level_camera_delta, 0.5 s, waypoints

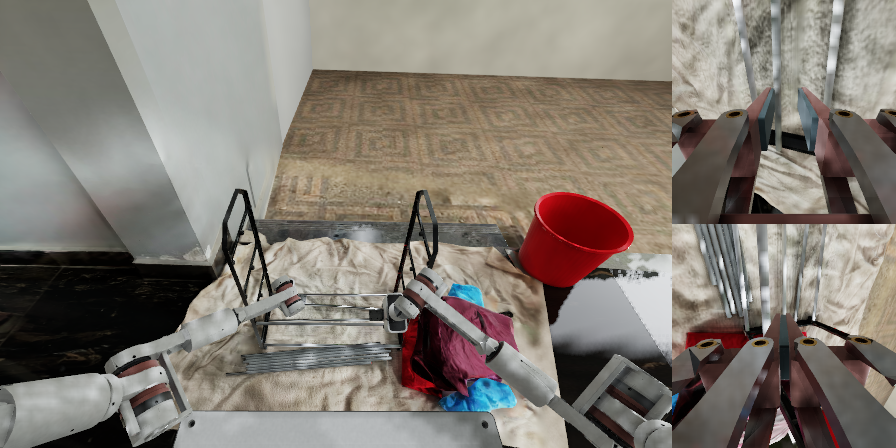R 139 825 450, 2 90 43, -2 -43 90, 0. L -153 960 574, -4 93 37, -6 37 -93, 21. Base. Camera 1031, 0 71 71, 100 0 0

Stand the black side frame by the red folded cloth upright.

R500500500 L502500491494500499501 B500500500
